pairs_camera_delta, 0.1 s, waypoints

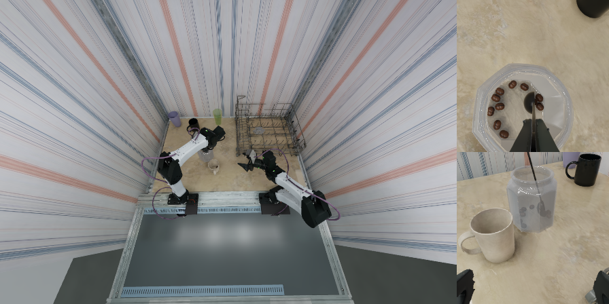R 87 45 866, -87 -22 45, 43 -78 45, 80. L -171 -53 900, -43 0 90, 47 -85 22, 3. Camera 954, -1 -49 -87

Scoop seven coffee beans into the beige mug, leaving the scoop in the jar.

R: position x=+0 y=+0 z=+1 rotation rx=-0.2 ry=+0.2 rz=+0.0 grip=-1 | L: position x=-8 y=+1 z=-23 rotation rx=+2.9 ry=+6.4 rz=+5.7 grip=-3
